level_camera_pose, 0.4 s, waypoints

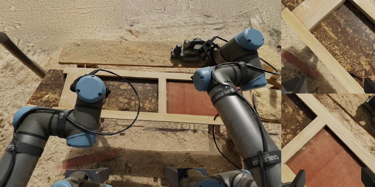R 303 664 392, -18 97 18, 71 0 71, 88. L -195 662 223, -22 95 20, 72 1 70, 88. Camera 932, 1 92 38, 100 -1 0
R576666348482597518571500571088 L451666306478595520572501570088

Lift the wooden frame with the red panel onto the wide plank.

R569699369492600503528500596088 L473700306485599504529500596088
